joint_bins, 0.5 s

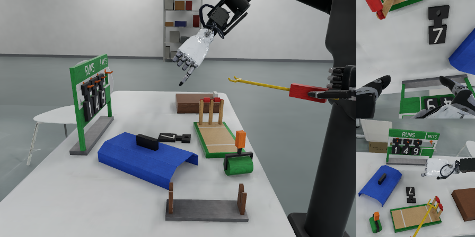R joints 109 -6 -59 65 -85 -31 12, 497 -28 182, 42 -3 -91, 9 100 1, 66, tips 0 87 197, 0 180 206, -11 117 143, -31 122 144, -48 130 145. L joints 10 76 -36 -130 -107 20 38, 153 118 193, 75 -51 -42, -59 -80 -9, 20, tips 26 107 197, 28 159 206, 31 119 145, 49 121 142, 66 128 140. Camera 427 808 370, 10 -93 -36, -99 -11 1

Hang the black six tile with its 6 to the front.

85 150 152 87 92 132 123 194 128 128 128 128 128 128 128 128 128 128 128 128 128 128 128 128 127 128 128 128 128 127 0 128 128 128 128 128 128 128 128 128 128 128 128 128 128 128
